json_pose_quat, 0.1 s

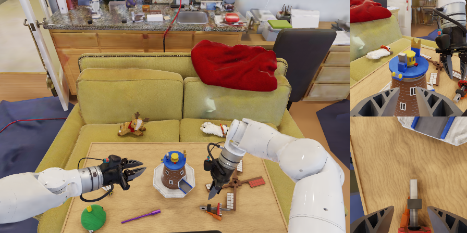R 434 -171 110, -31 35 -89, 85 -31 -42, 40. L 471 106 262, 45 -83 -33, -88 -47 0, 17. Camera -36 18 979, 73 -5 -68, -5 -100 2
{"right": {"position": [0.434, -0.171, 0.110], "rotation": [0.236, -0.809, -0.538, 0.034], "gripper": 0.040}, "left": {"position": [0.471, 0.106, 0.262], "rotation": [0.295, 0.701, -0.419, 0.496], "gripper": 0.017}}

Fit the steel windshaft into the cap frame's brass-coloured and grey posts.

{"right": {"position": [0.432, -0.173, 0.101], "rotation": [0.231, -0.806, -0.541, 0.067], "gripper": 0.043}}
